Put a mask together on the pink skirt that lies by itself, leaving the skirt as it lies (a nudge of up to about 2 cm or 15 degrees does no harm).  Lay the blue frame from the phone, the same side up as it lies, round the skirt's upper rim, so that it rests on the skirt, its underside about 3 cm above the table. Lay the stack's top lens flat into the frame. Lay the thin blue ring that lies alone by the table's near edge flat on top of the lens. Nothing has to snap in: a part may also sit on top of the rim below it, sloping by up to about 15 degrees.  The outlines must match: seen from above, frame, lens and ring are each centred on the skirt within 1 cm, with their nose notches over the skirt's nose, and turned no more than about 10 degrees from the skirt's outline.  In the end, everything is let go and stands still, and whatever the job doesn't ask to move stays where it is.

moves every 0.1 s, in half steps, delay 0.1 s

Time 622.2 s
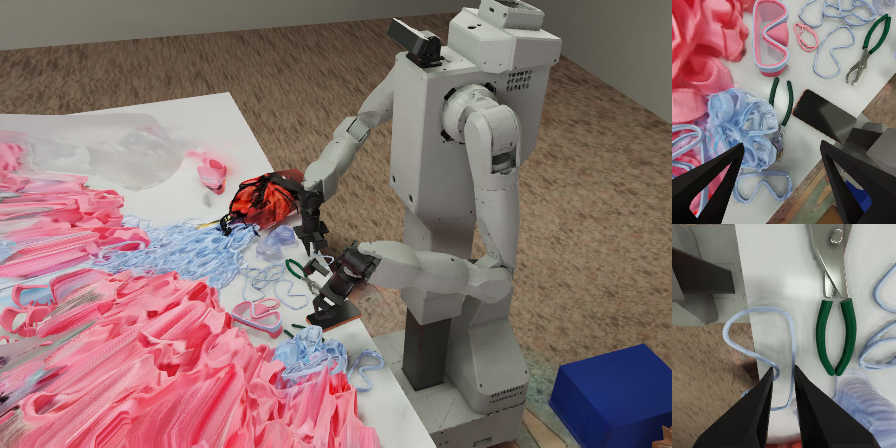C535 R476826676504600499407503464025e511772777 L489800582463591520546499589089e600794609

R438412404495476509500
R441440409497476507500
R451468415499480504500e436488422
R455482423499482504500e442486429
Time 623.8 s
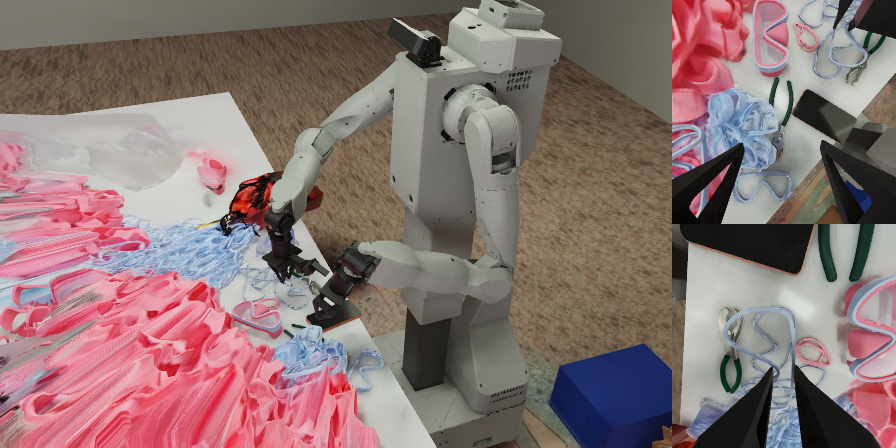C535 R455815628504600500432503427025e479762733 L489800582463591520546499589089e600794609

R469484446497490503500
R477486442497488501500e474466450
R471494442499484502500e471458442
R454494435500484504500
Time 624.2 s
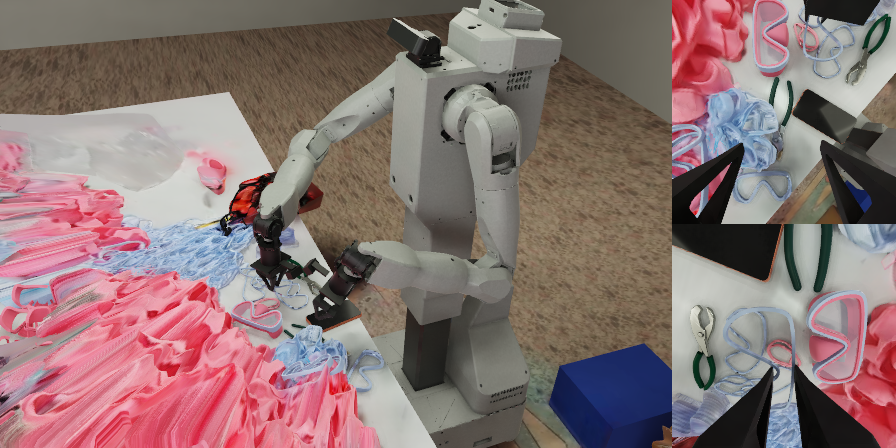C535 R450814617504600499439502421025e476758721 L489800582463591520546499589089e600794609

R460474442496490505500
R472480444497490501500
R475490448499488502500
R468498454501490503500e488468446
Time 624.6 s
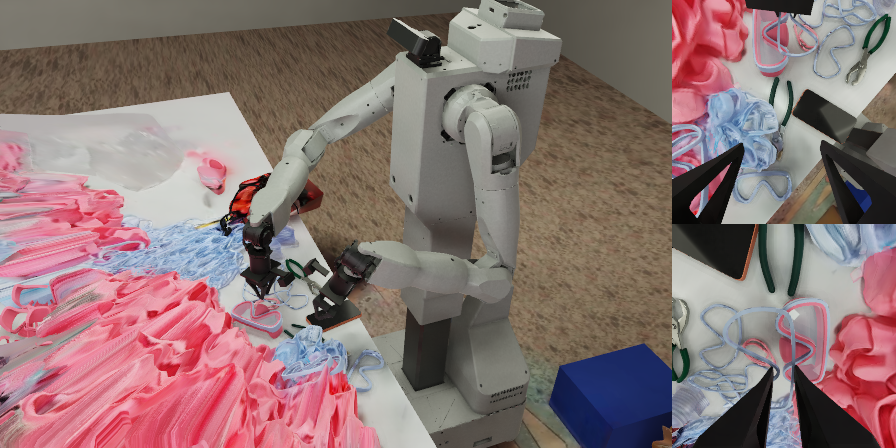C535 R443812606503600499446500416025e473752710 L489800582463591520546499589089e600794609

R478494457499490502500e487466455
R477486464499492502500
R475480476
R484496485
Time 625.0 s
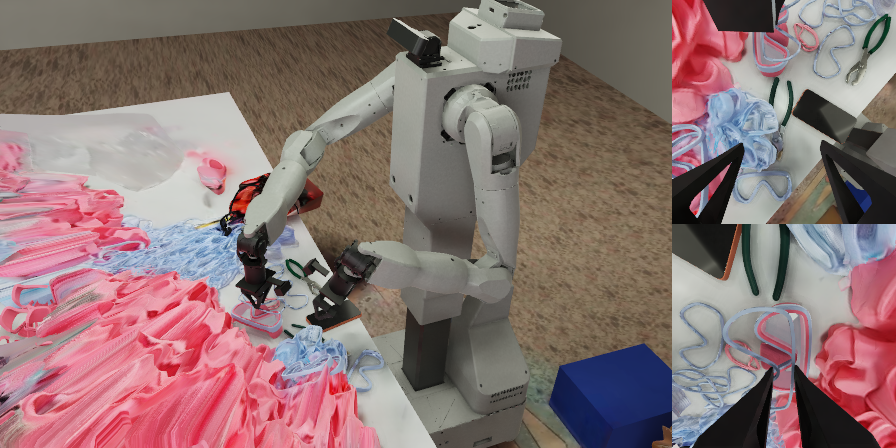C535 R441814599503600500452501412025e472749702 L489800582463591520546499589089e600794609

R487504489499498502500
R488510493
R491508490
R492506488499498502500e495488490
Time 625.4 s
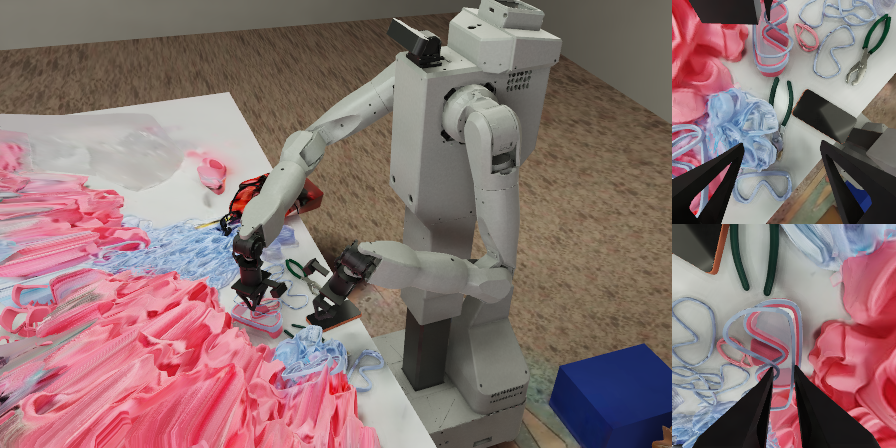C535 R438814597502600500453501412025e473748699 L489800582463591520546499589089e600794609

R492506488e494486489
R490502492499496502500
R488494493
R489490496
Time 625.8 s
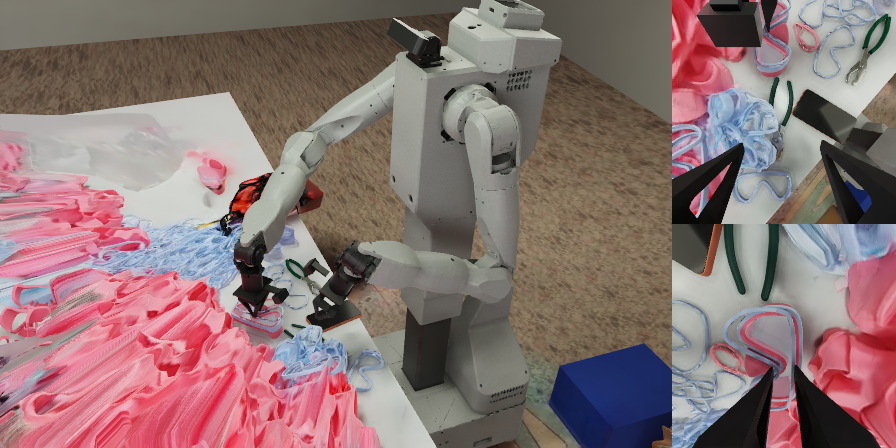C535 R439818596503600500455501411025e473747697 L489800582463591520546499589089e600794609

R492492499
R492492499
R492492499
R492492499
R492492499
R494494500
R496496500
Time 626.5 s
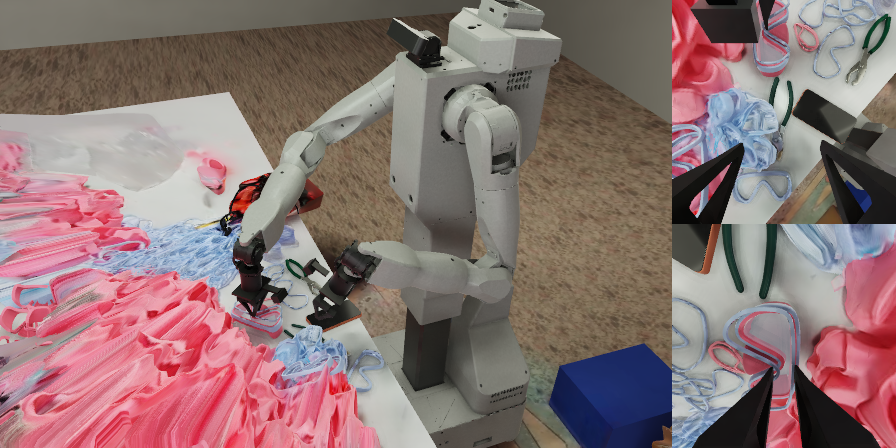C535 R439817595502600500455501411025e473747697 L489800582463591520546499589089e600794609

hold
hold
R494506500
R489512500
R489514502
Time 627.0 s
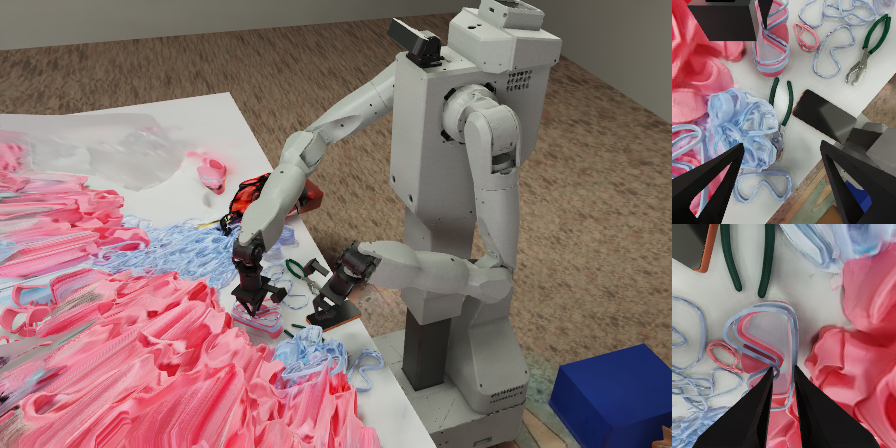C535 R438818595502600499455500411025e473747696 L489800582463591520546499589089e600794609

R495512502500498500500
R501512498
R503514499
R503516499
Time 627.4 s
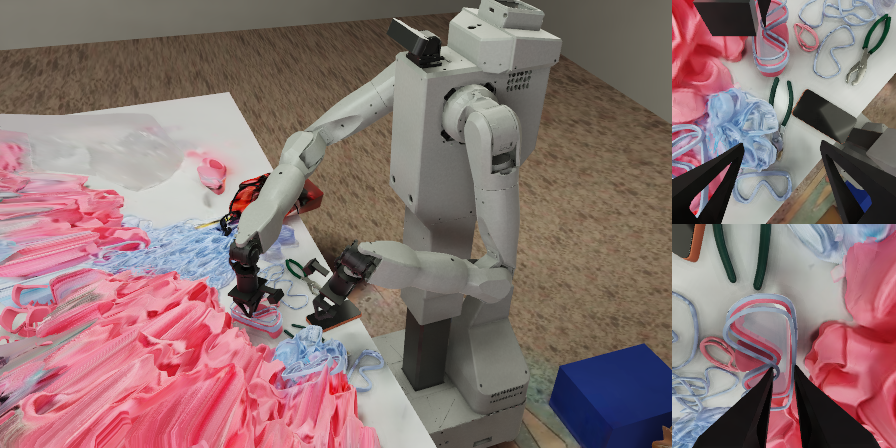C535 R436819596502600499456500410025e473747696 L489800582463591520546499589089e600794609

R503514499
R504510500
R504506501
R502504501
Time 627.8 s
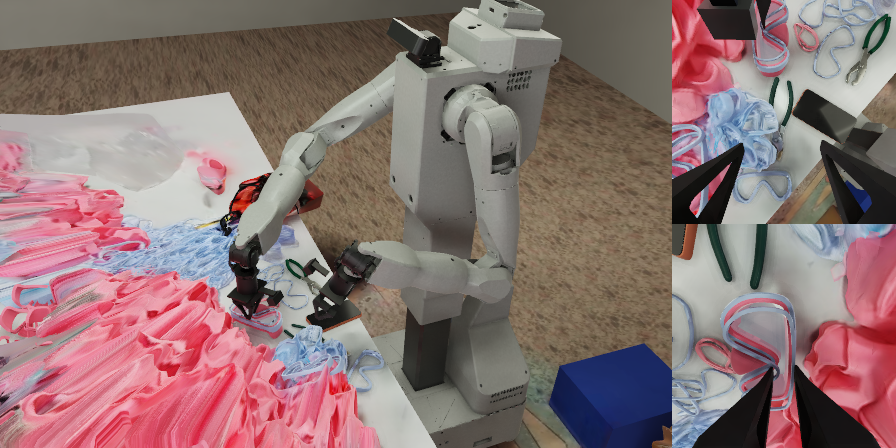C535 R435820595502600499455499410025e473747695 L489800582463591520546499589089e600794609

R502504501
R502504501
R502504501
R502504501
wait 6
R504504500500498500500
R508508501500496500500
R510508502
R506506502
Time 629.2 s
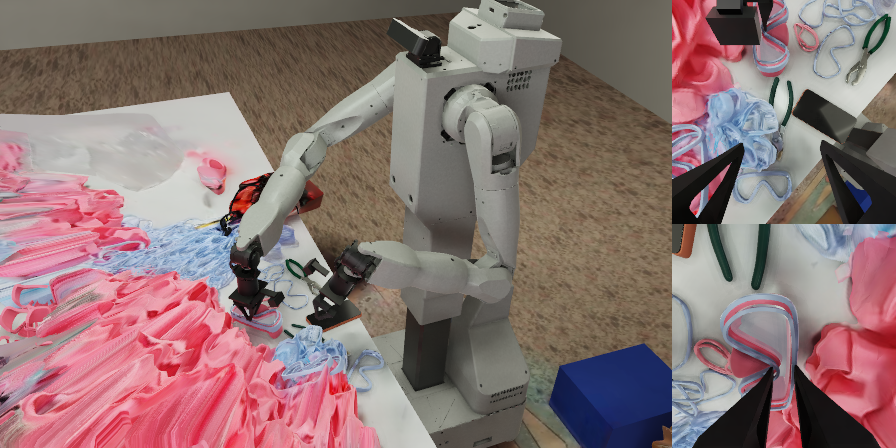C535 R436822596501600499457500410025e474747695 L489800582463591520546499589089e600794609

hold
hold
hold
R502500501500500500514
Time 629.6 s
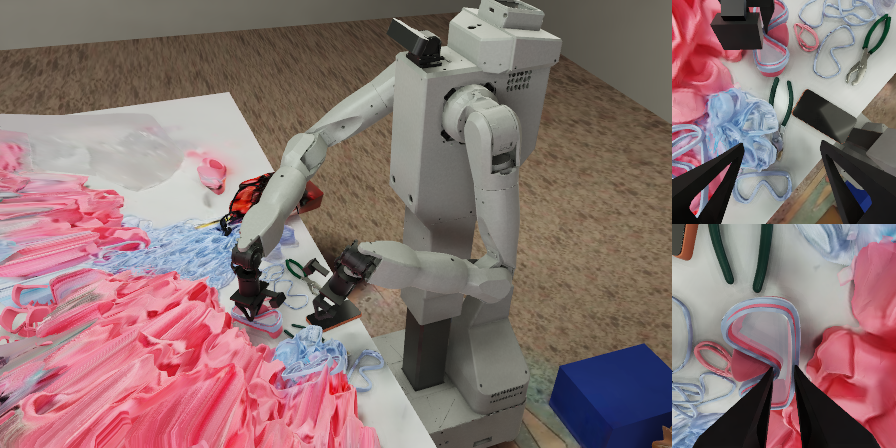C535 R437822595502600499457500410024e474748695 L489800582463591520546499589089e600794609

R502500501500498500512
R500500500500498500507
R500498500
hold
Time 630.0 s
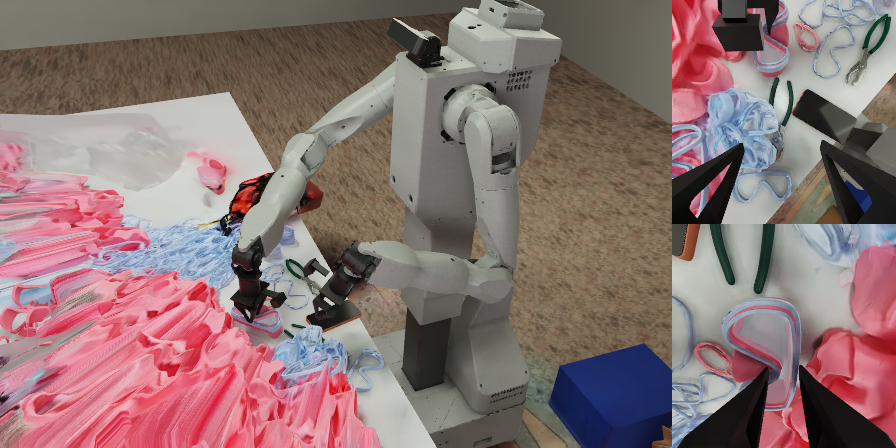C535 R437822595502600499458500409036e474748695 L489800582463591520546499589089e600794609

hold
R497478501
R496458500
R480442507500502500540
R464432510500504500540
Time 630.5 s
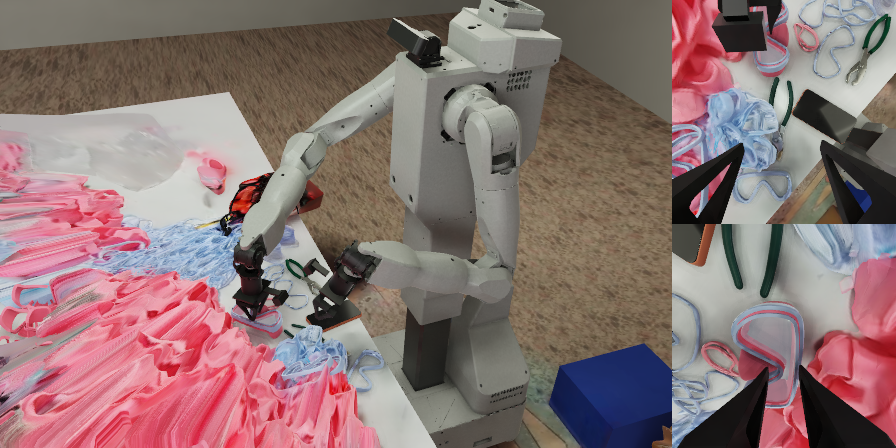C535 R438819596502600500460501409042e473747696 L489800582463591520546499589089e600794609

R445426520499504502532
R436428527499502502512
R458456520
R479482509
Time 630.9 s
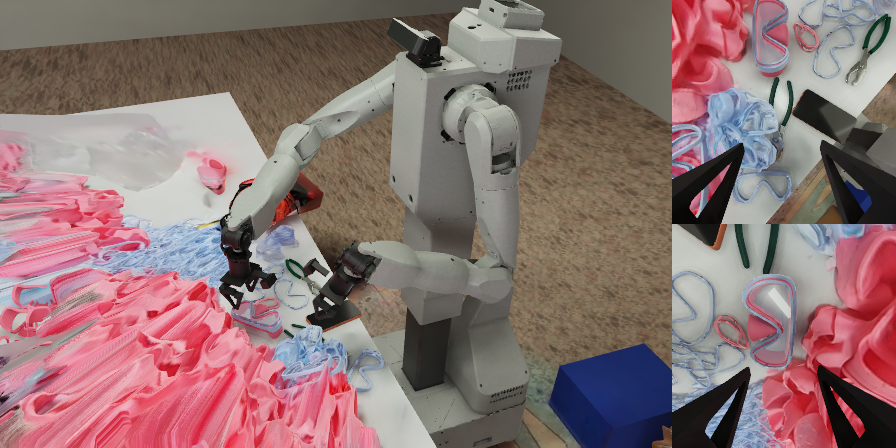C535 R429807599501600500458500409080e469742699 L489800582463591520546499589089e600794609

R497496501
R504502500
R504502500
hold
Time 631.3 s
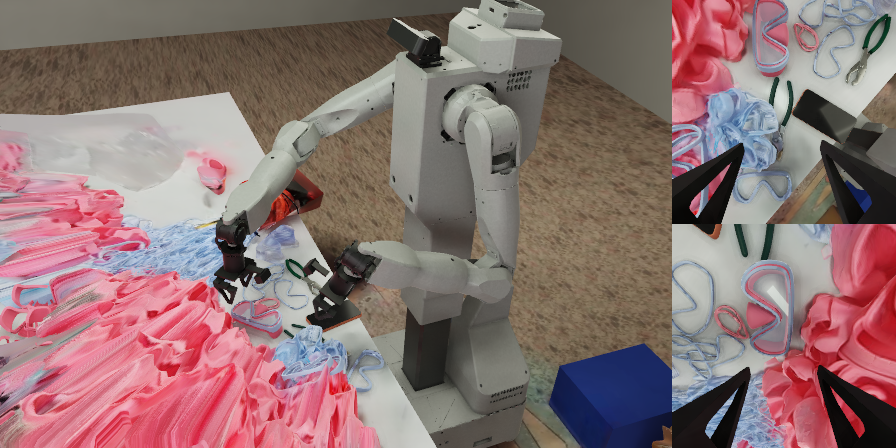C535 R427805600501600499458500409080e468740700 L489800582463591520546499589089e600794609

hold
hold
hold
hold
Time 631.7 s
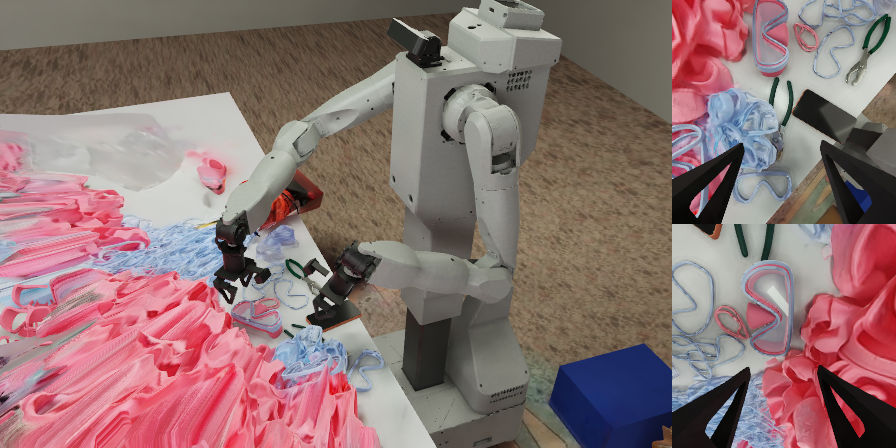C535 R427805600501600499458500409080e468740700 L489800582463591520546499589089e600794609

hold
hold
hold
hold
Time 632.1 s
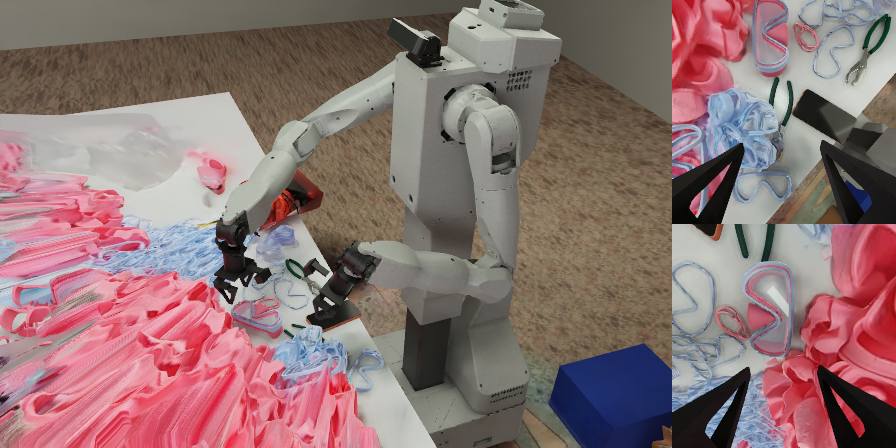C535 R427805600501600499458500409080e468740700 L489800582463591520546499589089e600794609

hold
hold
hold
hold
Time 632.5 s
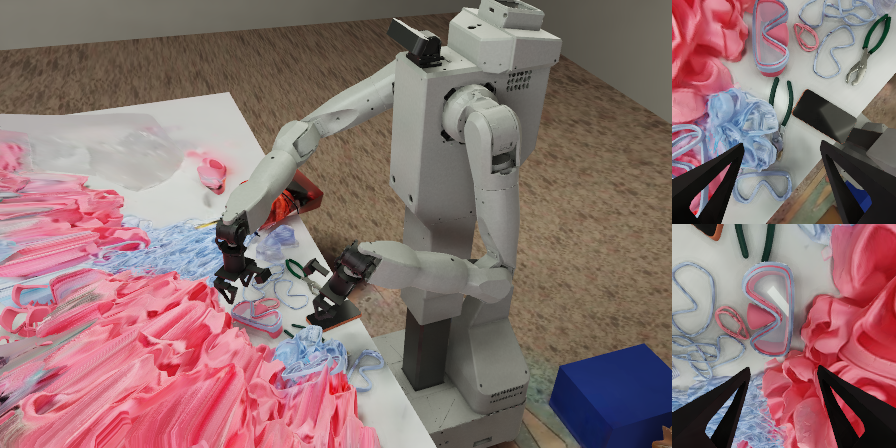C535 R427805600501600499458500409080e468740700 L489800582463591520546499589089e600794609

done
